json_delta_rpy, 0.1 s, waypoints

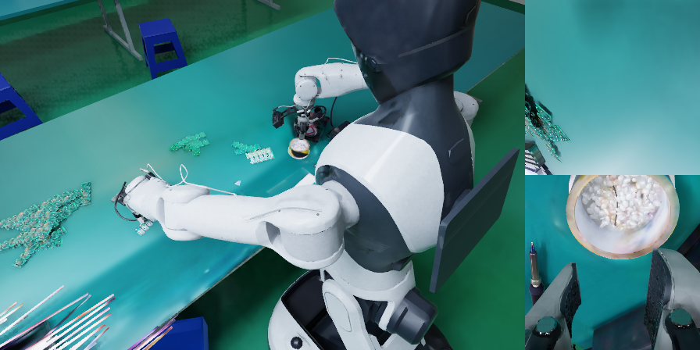R 476 -257 106, 0 0 -100, 77 -64 0, 40. L 641 450 43, 59 19 -78, -74 -25 -62, 119. Camera -174 501 999, 50 -42 -76, -65 -76 0

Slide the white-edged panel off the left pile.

{"right": {"position": {"x": 0.0, "y": -0.1, "z": 0.0}, "rotation": {"roll": 0.1, "pitch": -0.2, "yaw": -0.1}}, "left": {"position": {"x": -3.5, "y": -0.9, "z": -1.4}, "rotation": {"roll": -0.3, "pitch": 1.6, "yaw": 0.0}, "grip": 1.00}}
